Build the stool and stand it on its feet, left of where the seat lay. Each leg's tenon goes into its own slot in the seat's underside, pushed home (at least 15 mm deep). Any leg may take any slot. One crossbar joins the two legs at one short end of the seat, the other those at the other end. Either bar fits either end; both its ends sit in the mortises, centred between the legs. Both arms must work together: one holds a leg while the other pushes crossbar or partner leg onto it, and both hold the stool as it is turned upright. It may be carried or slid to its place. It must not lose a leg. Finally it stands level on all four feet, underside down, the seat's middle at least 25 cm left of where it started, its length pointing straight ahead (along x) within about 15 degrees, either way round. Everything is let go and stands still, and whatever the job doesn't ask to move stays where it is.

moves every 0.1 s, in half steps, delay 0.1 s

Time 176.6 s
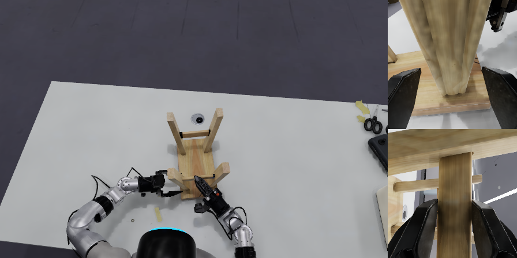C560 R501724334436485575502402482028e540735257 L489737335595529512506518402056e422711293

R525500483500472500490 L452500497496496502500
R531500480498468502490 L462504498496496502500
R537502480498466502490 L472506497502494504500
R539502482498464504490 L470508498506490506500
R537502484498464502490 L470508494514488505500
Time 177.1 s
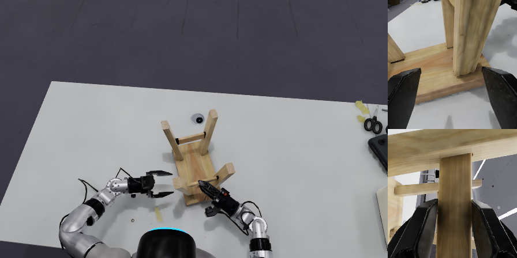C560 R505724329419486557506402483028e549730262 L482734334595528513508520402056e418709289

R535502484498464502490 L471508489518488505500
R533502486498468502490 L467506490520488505500
R531502488498470502490 L465504490522486507500
R526504495498478500490 L465504488524486507500
R522504497498486500490 L465504488524486507500
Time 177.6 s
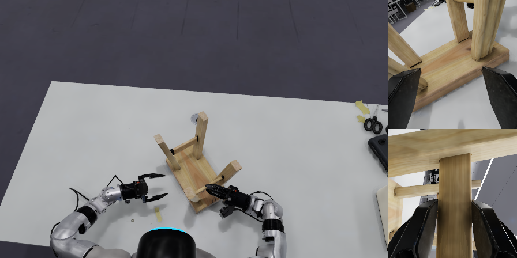C560 R510724325406485532511402486028e555721274 L476732331594524525516535408056e414707284

R516504499500496500515 L467504488524486505500
R512504503500500498515 L465506488524486505500
R508504506500514500513 L465506488524486507500
R509494512502528502500 L465506488524486507500
R507488514502542504500e504526430 L465506488524486507500
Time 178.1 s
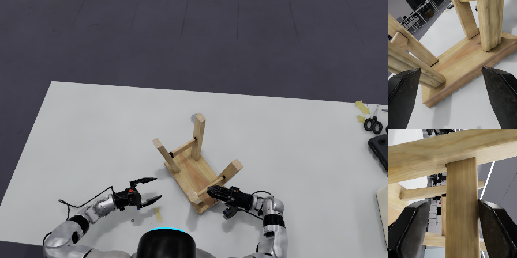C560 R511725324405485529512401490042e555720275 L471730328591518538524552418056e411706278

R505486518502548502500e500526422 L465506486524486507500
R505486518500552502500 L463506488524486507500
R507484520500554502500 L461506488524486509500
R509484522500554500500 L461506488524486509500
R511484521500554500500 L459508488524484509500
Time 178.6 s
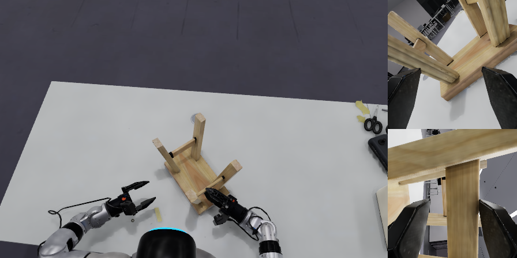C560 R509725324420484557512401490043e553727258 L465728324587508548531567433056e409705273

R513486519500554500500 L461508490524484509500
R515488517500554502500 L461508490524484509500
R515488515500552500500 L461508490524486509500e498508470
R515492513500550498500 L461508488524486509500e498510470
R512494507500538498500 L466506492520486507500
